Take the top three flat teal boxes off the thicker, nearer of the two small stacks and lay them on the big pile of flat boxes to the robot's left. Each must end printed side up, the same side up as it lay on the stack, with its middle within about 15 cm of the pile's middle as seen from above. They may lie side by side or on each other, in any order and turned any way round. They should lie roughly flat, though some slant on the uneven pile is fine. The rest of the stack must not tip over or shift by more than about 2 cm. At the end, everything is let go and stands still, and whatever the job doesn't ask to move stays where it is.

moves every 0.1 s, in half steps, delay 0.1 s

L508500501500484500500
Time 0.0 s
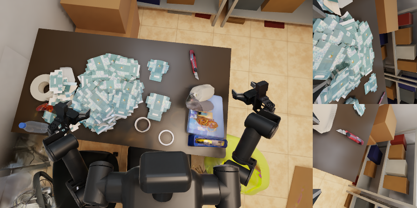C579 R611756328469558575593501538107e593747216 L400758304534559573591497460107e420749194

L513500504500468500500
L529496507500466498500
L533494507502466500500
L525494506502480500500e524506500
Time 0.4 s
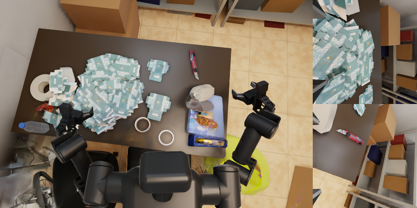C579 R611756328469558575593501538107e593747216 L402758304516560578598498482107e427752195

L527496507500486498500e518504501
L522500502498478500500
L534496506500478498500
L533494507502480498500
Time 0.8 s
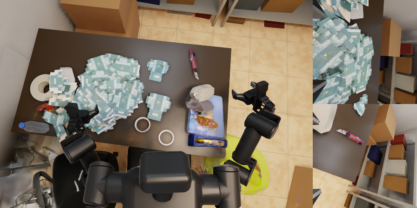C579 R611756328469558575593501538107e593747216 L406758305503560580600498498107e434754196

L533496507502482500500
L536498506500482498500e537506512
L532496505500484498500e519502507
L530496505500488500500
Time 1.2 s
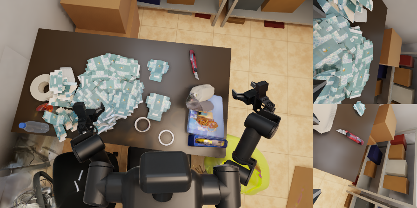C579 R611756328469558575593501538107e593747216 L412758306491560579599498513107e443755199

L530498503500490500500
L532498501500490498500
L525500498498490500500
L521500497498488500500
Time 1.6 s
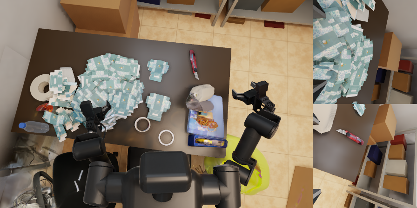C579 R611756328469558575593501538107e593747216 L419758307485561578598497521107e443755198

L526500500500488500500
L512502500500492500500
L520504499496498497500
L526502500494498497500
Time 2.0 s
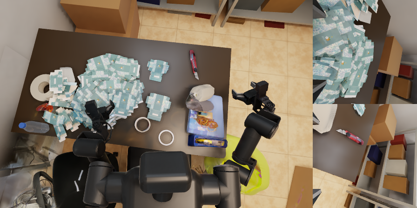C579 R611756328469558575593501538107e593747216 L423758307480561576596497527107e443755198

L526502502494498499500
L526502502494498499500
L530502503494500497500
L530502503494500497500
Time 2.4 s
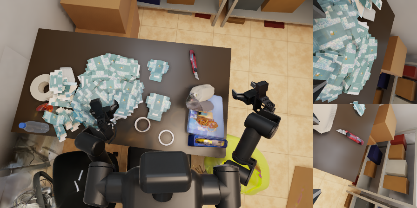C579 R611756328469558575593501538107e593747216 L429759306479565573596498529107e443756202

L530504503492498497500
L528504503494500497500
L526504502492500497500e492502521
L530504501488500496500
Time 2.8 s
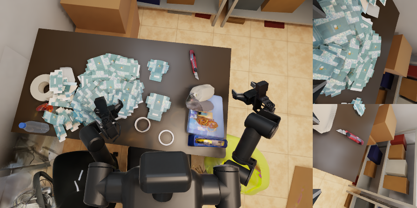C579 R611756328469558575593501538107e593747216 L434759306480569569595498530107e443756206

L530504503488502496500
L532502503488502496500e420490505
L532504503488500496500e254436490
L530514491484504501500e179350540
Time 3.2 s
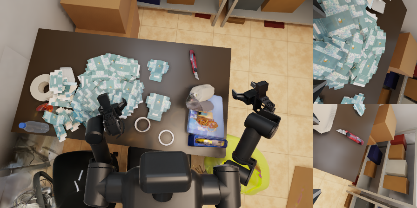C579 R611756328469558575593501538107e593747216 L440758308482574565595495532107e431753211

L535522483478504500500e228314589
L532528479475502502500e299314615
L520528479473500504500e372338615
L511522484477500504500e433380596
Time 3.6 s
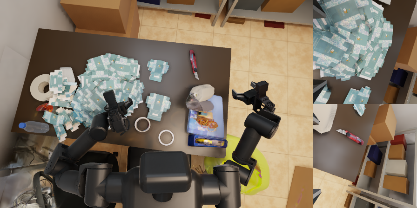C579 R611756328469558575593501538107e593747216 L448760307486581557595495530107e391730223

L515508496486500502500
L516502501492502499500
L516500503492502499495
L523504498488502498495
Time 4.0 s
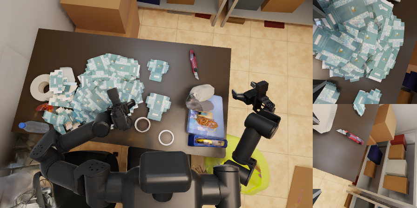C579 R611756328469558575593501538107e593747216 L451762305486587548595498530106e384715237

L526502500488502498500
L526504500486502498500
L526504502486502498500
L526504502488502498500
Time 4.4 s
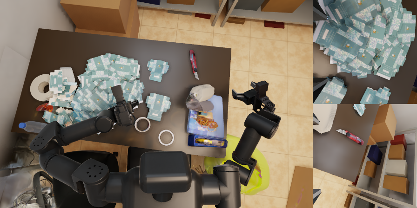C579 R611756328469558575593501538107e593747216 L457764304489592538596499529102e386711245

L526504500488502498500
L529506499486502498500
L529504499486502498500
L527504498488504498500
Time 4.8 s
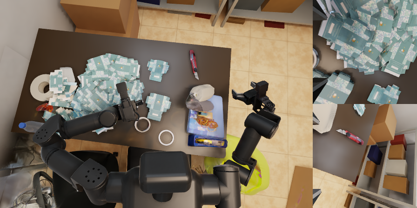C579 R611756328469558575593501538107e593747216 L462765303491595529596500528102e389708252

L516502503494502499500
L516506501492502499493
L523508496488504498493e514484527
L527508496488506498495e517480531
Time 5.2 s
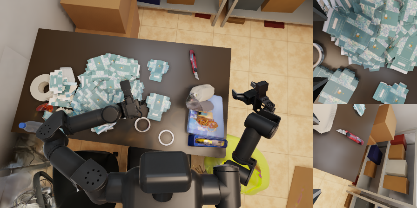C579 R611756328469558575593501538107e593747216 L467767303494597521597501526099e392708256

L524506500490504498500
L527508498488504498500
L523508498490504498500
L523510498492506499495e516476527
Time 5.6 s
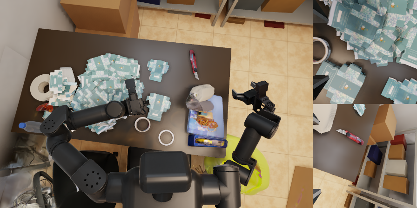C579 R611756328469558575593501538107e593747216 L472768302496599513597501523096e396706262

L525512496492506499495e517470531
L522510500494506501500
L523510498492508501500
L525512496492508501500
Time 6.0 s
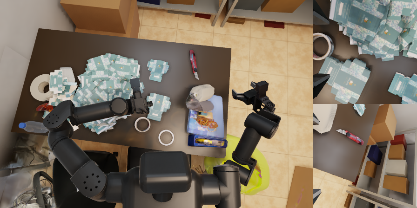C579 R611756328469558575593501538107e593747216 L477771301497600507598502519091e399703267

L527512496492506499500e524476528
L523512494492506499500e522468528
L516510501498508502495
L521514497498510502495
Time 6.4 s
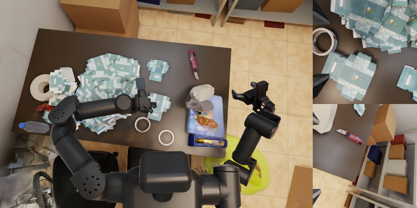C579 R611756328469558575593501538107e593747216 L482773300498600502599502514091e404700272

L523518494498512502500
L523518496498510500500e525484520
L523518494498510500500e525480522
L518514499500510502500
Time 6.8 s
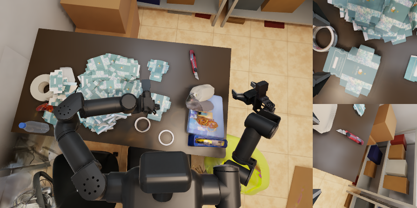C579 R611756328469558575593501538107e593747216 L487777298498600500600502506087e409700275

L521516495498510502500
L515512496498508500500
L513514494500510500500
L515520494500512500500e522488514
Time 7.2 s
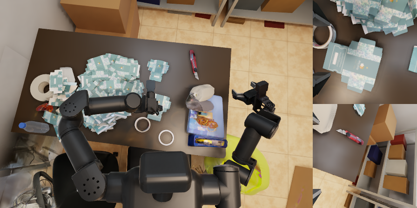C579 R611756328469558575593501538107e593747216 L491779298498600500600502499087e413699278

L517522493500512500500e526486516
L511516498502510502500
L512514498500510502500
L512514498500510500500
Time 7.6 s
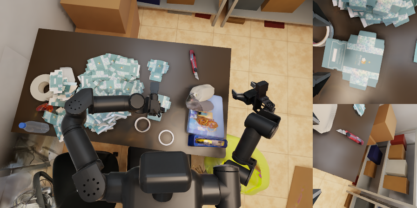C579 R611756328469558575593501538107e593747216 L494783297498600500600502492087e417698280

L511514498500508500500
L507512495500506500500
L507510497500506500500
L507512497500508500500e515490509
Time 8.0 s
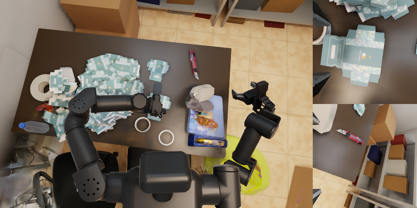C579 R611756328469558575593501538107e593747216 L496785296498600500599502486087e420698281

L507512497500508500500e517490509
L502508500502506502500
L504508501500506502500
L506508499500506500500
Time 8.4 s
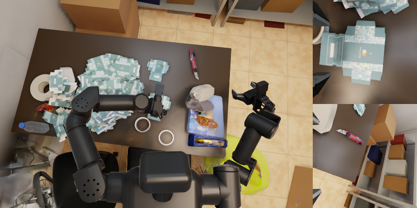C579 R611756328469558575593501538107e593747216 L498787296498600500598502482087e422697282

L504508499500506500500
L505510497
L505510497500506500500
L505510497500506500500
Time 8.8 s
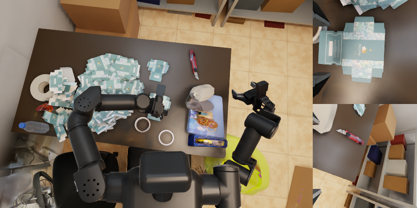C579 R611756328469558575593501538107e593747216 L499789295498600500597502478087e424698283

L504508499500506500500
L505510497500506500500
L505510497500506500500
L505508497
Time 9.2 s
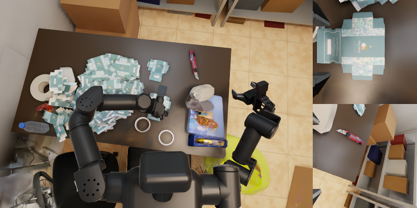C579 R611756328469558575593501538107e593747216 L500791295498600500597502474087e425698283

hold
hold
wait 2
L498508500
L498514500
